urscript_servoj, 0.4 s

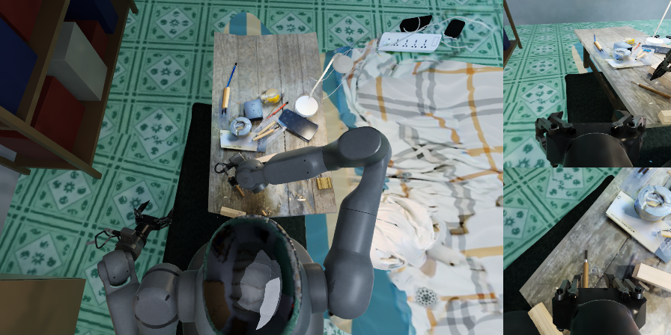R joints 43 75 -95 108 143 -18 43, 411 60 59, 27 21 -94, 61 -79 0, 41. L joints 110 -82 -75 -135 -12 34 47, 290 337 113, 77 -22 -60, -26 -97 2, 97. Camera 39 0 1255, 33 0 -95, -1 -100 0
servoj([0.7563, 1.3093, -1.6636, 1.8842, 2.4984, -0.3210, 0.7509]) # right
rq_move(146) # right
servoj([1.9194, -1.4230, -1.3034, -2.3530, -0.2126, 0.5895, 0.8220]) # left
rq_move(0) # left

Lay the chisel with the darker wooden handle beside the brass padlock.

servoj([0.6183, 1.3310, -1.6406, 1.8661, 2.4290, -0.2624, 0.8233]) # right
rq_move(185) # right
